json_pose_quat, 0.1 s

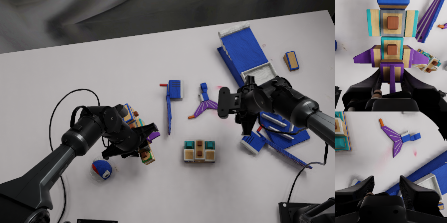R 314 -166 113, 27 13 -95, 95 -21 24, 48. L 224 132 115, -6 -26 -96, 33 -92 23, 31. Camera -4 -1 843, 42 6 -91, -8 -99 -10
{"right": {"position": [0.314, -0.166, 0.113], "rotation": [0.037, 0.766, 0.625, 0.146], "gripper": 0.048}, "left": {"position": [0.224, 0.132, 0.115], "rotation": [0.125, 0.977, 0.163, -0.053], "gripper": 0.031}}

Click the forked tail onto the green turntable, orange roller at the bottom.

{"right": {"position": [0.332, -0.168, 0.109], "rotation": [0.096, 0.701, 0.692, 0.147], "gripper": 0.049}, "left": {"position": [0.228, 0.122, 0.135], "rotation": [0.167, 0.949, 0.259, -0.063], "gripper": 0.000}}
